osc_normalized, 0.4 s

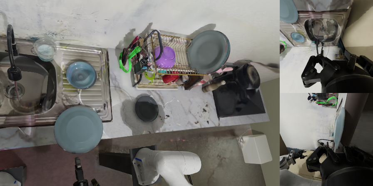R 66 37 30, 99 10 13, 14 -5 -99, 49. L 348 440 396, 49 0 -87, 1 100 1, 87. Camera 150 200 1100, 23 -47 -85, -12 -88 45

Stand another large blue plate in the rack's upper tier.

[0.177, -0.028, -0.026, 0.002, -0.001, 0.007, -0.17, 0.000, 0.000, 0.000, 0.000, 0.000, 0.000, -0.99]
